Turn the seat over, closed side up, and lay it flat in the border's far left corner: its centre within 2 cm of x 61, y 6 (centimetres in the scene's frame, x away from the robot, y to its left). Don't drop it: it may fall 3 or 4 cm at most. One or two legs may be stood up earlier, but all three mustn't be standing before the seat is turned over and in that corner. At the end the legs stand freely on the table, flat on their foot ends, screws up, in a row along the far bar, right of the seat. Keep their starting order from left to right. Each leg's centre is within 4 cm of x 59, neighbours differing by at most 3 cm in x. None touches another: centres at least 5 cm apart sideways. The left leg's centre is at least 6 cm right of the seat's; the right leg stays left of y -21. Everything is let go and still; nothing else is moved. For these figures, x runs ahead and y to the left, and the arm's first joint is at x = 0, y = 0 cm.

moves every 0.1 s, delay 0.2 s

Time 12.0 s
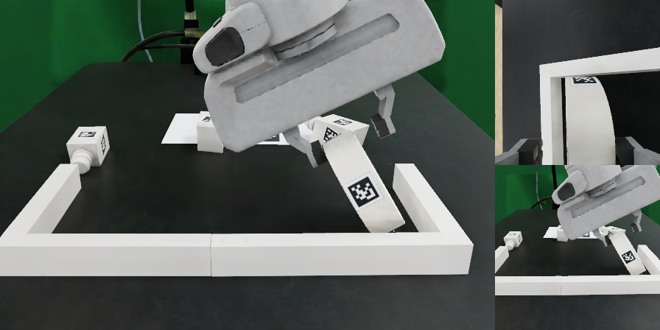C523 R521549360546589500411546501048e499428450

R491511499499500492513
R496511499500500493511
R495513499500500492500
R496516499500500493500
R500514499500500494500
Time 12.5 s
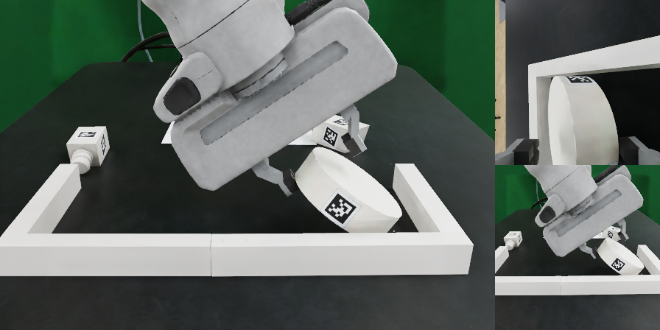C523 R515555360558582500418558501055e492432447

R504507499500499497500
R506503499
R505503500500500498500
R505505500
R500504500
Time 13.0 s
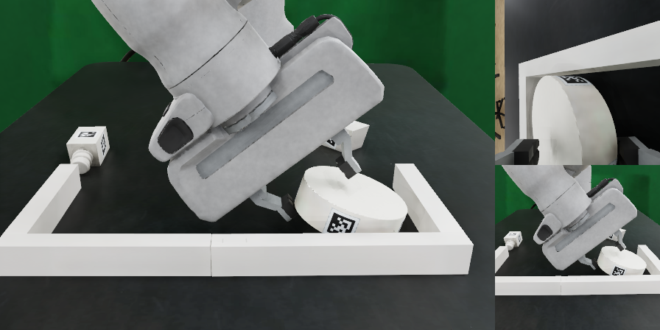C523 R515560360563578500422563501055e488437444

R494500499
R492498500
R493499500
R497500501
hold
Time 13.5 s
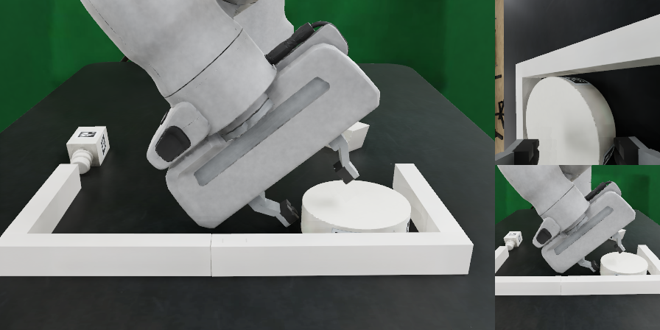C523 R515562360564577499423564501055e488438443

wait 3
R497496506498496503500
R495491512496493506500
R498488525495491510500
R503489534495490512500
R503496526497493509500
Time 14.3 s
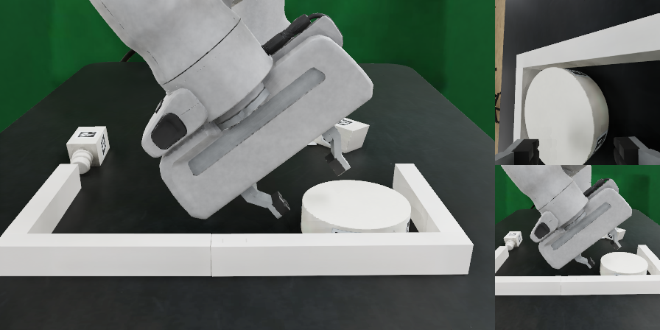C523 R513560363560580501420560493055e488435445

R503497524497494507500
R501497527496493506500
R504495535496493508500
R509494536496493509505
R508496534495492509505
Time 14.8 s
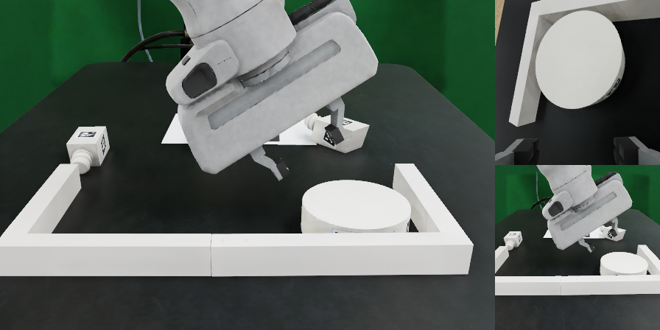C523 R515557378547588503415547477055e494425453

R505498534496492508500
R505497534496492508500
R507497533496492508500
R508498533495493508500
R508499534495492509500
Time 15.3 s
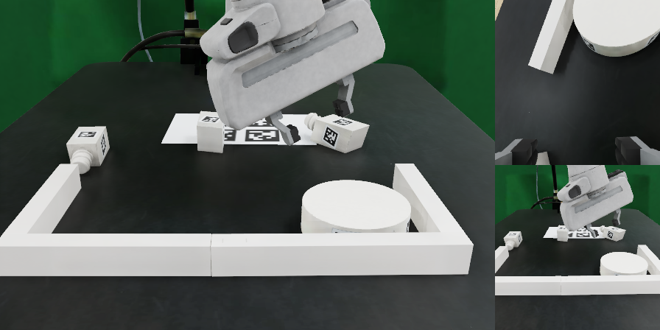C523 R519555395534594503414532461057e500416462

R506499531495492508500
R506500529496493508500
R503500516498497504500
R502500512498496505500
R501500511497494505500
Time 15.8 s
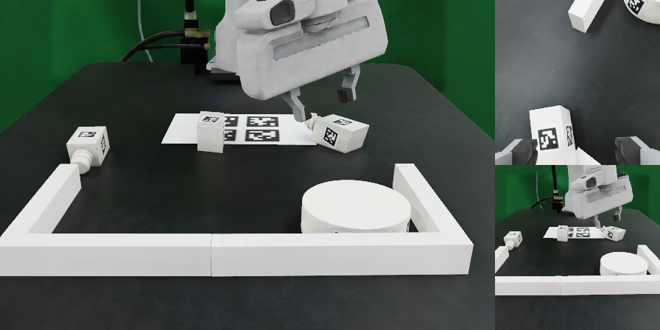C523 R523555410521598499416517448057e506411470

R503501515497495506500
R503500513497496505500
R501500507498497504500
R500501506498497504500
R501502507498497504500
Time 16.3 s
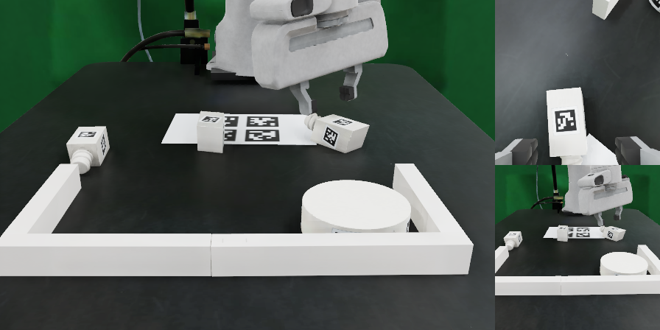C523 R524556416513599497420508440057e509410472

R501503507498497504500
R500503507498497504500
R500503504498497503500
R500502502
hold
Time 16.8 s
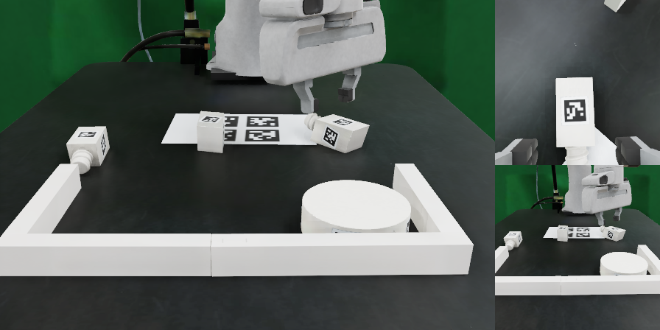C523 R525557419507600495423502436057e512410473

hold
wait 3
R501507499
R501515498
R502521498
R501520497
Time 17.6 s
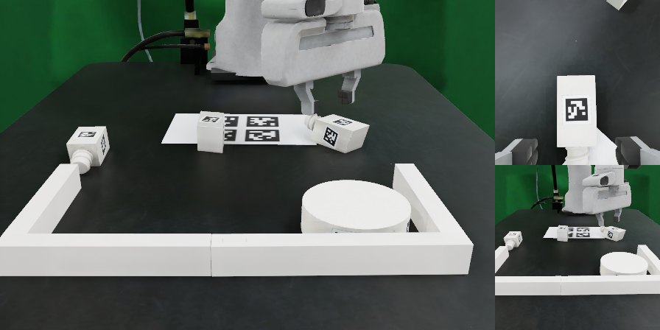C523 R525559419506600494424500435057e513411471

R502513498
R502510499
R501505500500500500468
R500502500500500500468
R500499499500500500479
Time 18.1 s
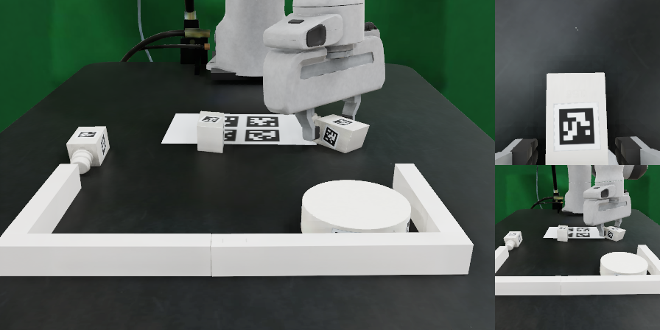C523 R526566418506600494424500435057e513417462

R500499500500500500491
R500499500500500500491
R500499500500500500491
R498494496504504499490
R496489492508508498490
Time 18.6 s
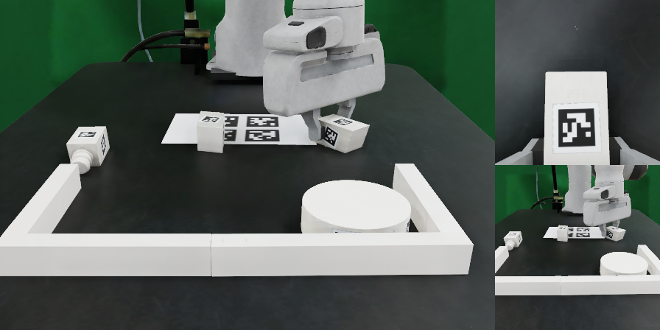C523 R526567418506600494424500435034e513417462

R495486485511512497490
R494490484512514497490
R493495484513514497490
R492496483513513497490
R492495482513513497490
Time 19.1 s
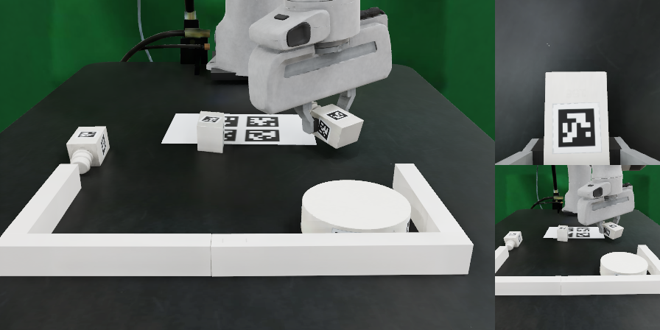C523 R523562413511599508414513452034e512414466

R492496483514514497490
R492497482514514497490
R492497482513513497490
R493498482513513497490
R493497483513514497490
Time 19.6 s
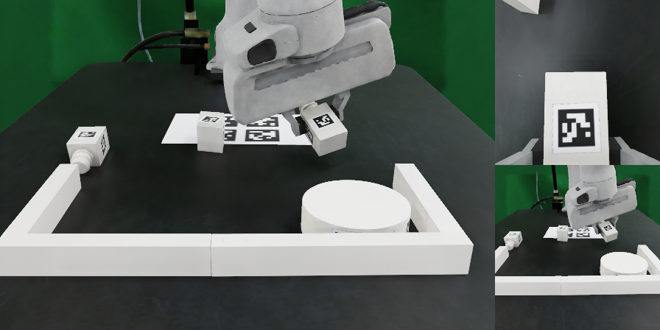C523 R519559405521594527406527480034e509417461

R493497481513514497490
R492498481513514497490
R492499482513514497490
R492499482513514497490
R492498482513513497490
